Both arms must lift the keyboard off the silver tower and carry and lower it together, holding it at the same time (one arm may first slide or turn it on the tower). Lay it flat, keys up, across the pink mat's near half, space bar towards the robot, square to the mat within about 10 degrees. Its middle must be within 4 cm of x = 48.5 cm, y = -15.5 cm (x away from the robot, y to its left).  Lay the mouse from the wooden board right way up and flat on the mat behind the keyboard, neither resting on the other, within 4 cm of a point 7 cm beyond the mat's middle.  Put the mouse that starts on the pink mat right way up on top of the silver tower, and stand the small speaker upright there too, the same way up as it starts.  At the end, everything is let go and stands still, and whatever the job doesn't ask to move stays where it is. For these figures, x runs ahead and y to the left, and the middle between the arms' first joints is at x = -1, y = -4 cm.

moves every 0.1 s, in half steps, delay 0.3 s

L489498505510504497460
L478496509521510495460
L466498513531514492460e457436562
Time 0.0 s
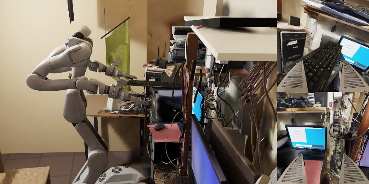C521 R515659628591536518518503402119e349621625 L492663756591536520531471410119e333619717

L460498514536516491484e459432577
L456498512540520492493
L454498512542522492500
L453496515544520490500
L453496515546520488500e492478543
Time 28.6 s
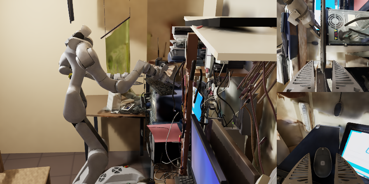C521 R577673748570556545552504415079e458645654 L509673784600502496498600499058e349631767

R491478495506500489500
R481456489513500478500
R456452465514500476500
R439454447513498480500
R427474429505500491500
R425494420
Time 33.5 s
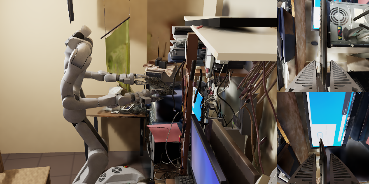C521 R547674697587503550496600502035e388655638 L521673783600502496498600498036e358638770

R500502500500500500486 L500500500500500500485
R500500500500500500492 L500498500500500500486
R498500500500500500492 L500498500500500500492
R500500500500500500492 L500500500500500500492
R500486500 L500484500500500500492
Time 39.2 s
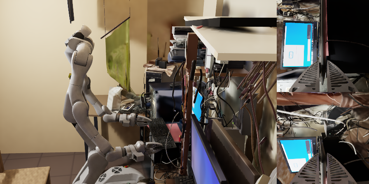C521 R538738619592503539495600503021e415662611 L524737708599502484498600499021e395662742

R499500496 L501498494
R501500496 L501498494
R501500496 L501498494
L501498496
L501498496
L501498496
hold
hold
hold
R500500500500500500535 L500498498500500500535
R500500500500500500535 L500498498500500500535
R498502500500500500523 L500500500500500500523
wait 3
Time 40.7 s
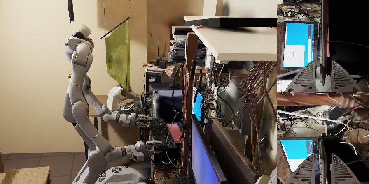C521 R539737619592503539496600502054e414662611 L524736707599501484498600499053e394662742

hold
R479500493 L477500505
R458498484 L452498509
R434492466496498501540 L426486522497498504540
R422486454492494503540 L414474536495496505540
R444480452481486505524 L434460551486494510527
R473476452471482508506 L463448561482492514509
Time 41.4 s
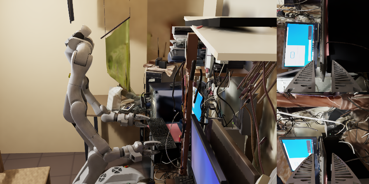C521 R534736617592503539496600501063e411661609 L519735708599502484498600498061e389661743

R495464449465478507500 L480430566478490513500
R497462449462476509500 L484426566478490513500
R499462447462474509500 L486422567476490515500
R499462451460472508500 L486420569476488515500
R501464450460474508500 L486418569476488513500
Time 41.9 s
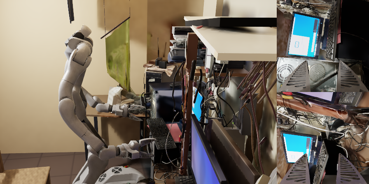C521 R527728602585518549494597475095e398654593 L509720724599510490489598483096e364651750

R501466452462474509500e509456435 L488422571474488512500e449452519
R497472453464476509500e516456442 L491424574474484510500e458458512
R496474455465476507500 L495428580477480509500
R488486454465476507500 L497434589475476506500
R487492450465478507500 L499436591473474504500
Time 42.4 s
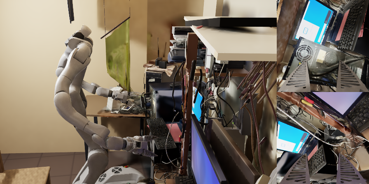C521 R529718588572541556497583444095e399643575 L507701742598520498481590460096e350640752

R477504450467478507500 L501438593473472502500
R471514449467478507500 L501440593474472500500
R465522448469480506500 L502440595474470500500
R465524446469482504500 L502440595474470500500
R463528448471482504500 L504436596472470498500
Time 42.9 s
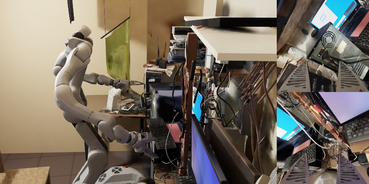C521 R526717575559561553507562422095e403632565 L507685763596524514489577438096e345637748

R465528450471482504500 L507436594472470498500
R466526453473484504500 L507436592474470498500
R468524457475486503500 L509434590474470498500
R471522461477486503500 L514436585472470496500
R471522461477486503500 L523436582473468492500
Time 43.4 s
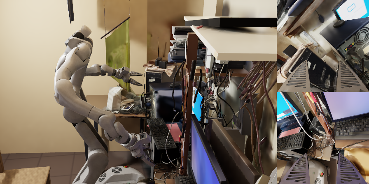C521 R518723561549575544519540410095e403625560 L507671786590531532507561421096e351643742

R473520462477486503500 L539440578476464484500
R473520462479488503500 L552440576481458481500
R477520464482488501500 L566456560483456475500
R477518466482488501500 L575464551486456472500
R478518471484490502500 L573476539486460472500
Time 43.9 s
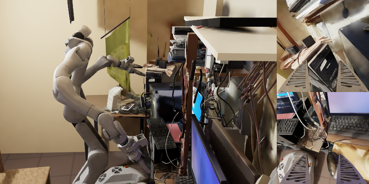C521 R512728551543584534530522407095e401620558 L513658806580533551535542417096e376657740

R479516477486492502500 L572474533488462472500
R485512480488494502500 L567478526489466476500e605496459
R488508482490496501500 L570480520489470476500e598490480
R492506485492496501500 L565478526491470478500
R490508488494496501500 L565480526491468477500
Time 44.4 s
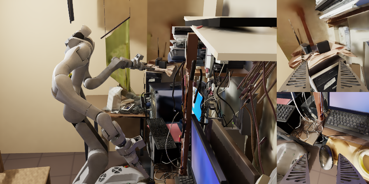C521 R507732544540588525537510408095e400618557 L530653816563523574571523433096e408662726

R492506489494496501500 L560480519491472478500
R491506491 L555482514491478480500e573480515
R493506493 L538484514494484487500e549488527
R495504495 L526488514497488492500
R494504497 L513492508499494494500
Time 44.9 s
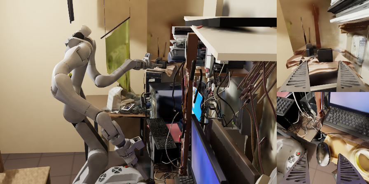C521 R506732542539589522540505409095e400617557 L542649822547520586587507451096e427658722

R494504499 L508496501e505500509
R494504499 Le499502510
R494504499
R496504499 L500504500
R496504499 L500506498
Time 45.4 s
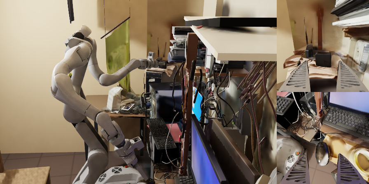C521 R506732541539590522540505409095e400617557 L547647824541518589591501458096e434656725

L500506498
hold
hold
hold
R508522503 L509506522500508500500
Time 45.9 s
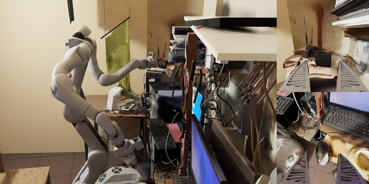C521 R506733541539590522540505409095e400618557 L547647823542519589590501457096e433657727

R517542507 L518514541500518500500
R537548509 L522516560502516502500e482512582
R549550511 L529516565502512502500e491504590
R549538509 L523512562504506503500
R552528505499500494500 L527508550
R543536508 L534506545
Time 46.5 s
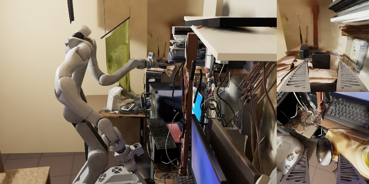C521 R505746543536591522540506409095e405623559 L552652833551520584585501448096e432658736

R534518505501500496495 L522500529500502498495e511492534
R528496502501502496495 L511492510500502498495e501496520
R512496504500500498492 L501492504502500498492
R503498505500500500492 L500498500500500500492
R504498503500500500492 L500498500500500500492
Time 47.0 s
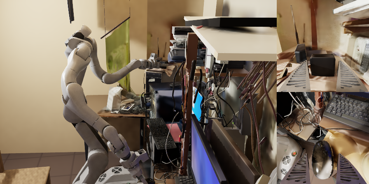C521 R512753544538590521541504409090e411630562 L557654841552519583584502446092e433657746

R502498502500500500492 L500498500500500500492
R502498500500500500492 L500498500500500500492
R502498500500500500492 L500498500500500500492
R502498498500500500492 L500498500500500500495
R502498500500500500492 L500498500500500498495
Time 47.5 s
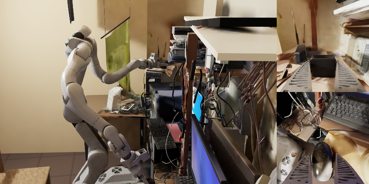C521 R513753544538590521541504409073e411630562 L557654841552519583584502446080e433657747

R502498500500500500492 L500498500500500498506
R502498500500500498495
R502500500500500498495
R500474500500500500506 L500486500
R500450500 L500472500
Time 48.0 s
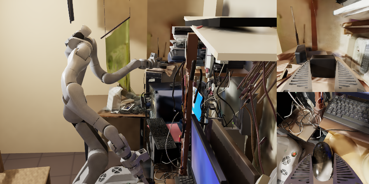C521 R513753544538590521541504409068e411629561 L557654841552519583584502446080e433657747

R492422501 L502454500
R480408501 L502442500
R471452502 L500458502
R465504505501500506500e484494500 L500482502e506496513
R484508502e493508505 L497498504e500498512
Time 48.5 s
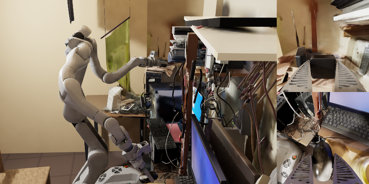C521 R517734544541589521540503409068e408622558 L557646841553519583584501446080e435656747

R496502501
L498504502
L498504500
hold
hold
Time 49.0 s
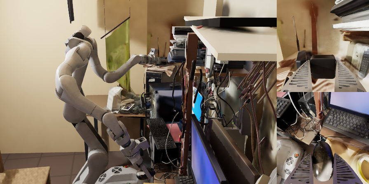C521 R513735544539590521540504409068e405619557 L557644841553518583584501446080e436655749

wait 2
R509492523500496500500 L494500485500504502500
R517486547500494500500 L488500472500508500500
R528478575500490500500 L483502451500516500500
R533474594500488500500 L477506438500520500500
R537468604500486500500 L473508433500522502500
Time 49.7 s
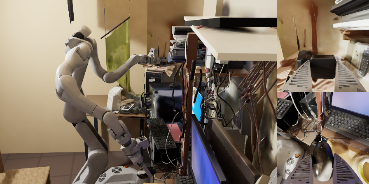C521 R515733549538590522542504410068e406619556 L555643839554519582583501445080e432656748

R539468605500488500500 L473508433500522502500
R543466605500488498500e532510503 L473506433500522500500
R539468607500486500500e538516505 L473508432500520500500
R543466605500486498500 L478512430500520502500
R548462604500486498500 L482512429500520502500e439506503
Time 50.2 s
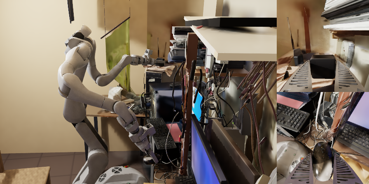C521 R524726573536590526552505415068e412617555 L549643823568518571572501430080e418661747

R546464604500486498500 L486512429500518500500
R550460602501486496500e561518511 L488514430500516500500
R556464603501486496500e566532520 L494514428500516500500
R565464606503484494500 L498512429500516500500
R576466604501482492500 L502514430500514500500
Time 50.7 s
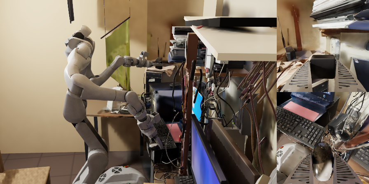C521 R532720599531590531562505421068e425620557 L545646806578519559560502420080e404662746

R580470602501482492500e584550546 L504514430500512498500
R584474607503482492500e584556559 L506514432500512498500
R577486614505480495500 L503514436502510500500
R573490610505480495500 L503514436502510500500
R575490608505480495500 L503512438502510498500
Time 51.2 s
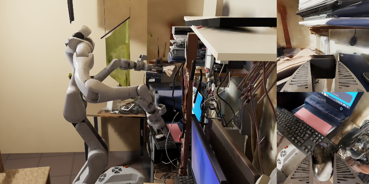C521 R544719625527589536573505432068e442629566 L545651788585520549550501413080e396662744

R569496609505478497500 L503512440502510498500
R571492613505478497500 L503516440500510500500
R571494611505480495500 L504518442500510500500
R567496613505480495500 L504518442502510498500
R554514601503482496500 L503526450502508498500
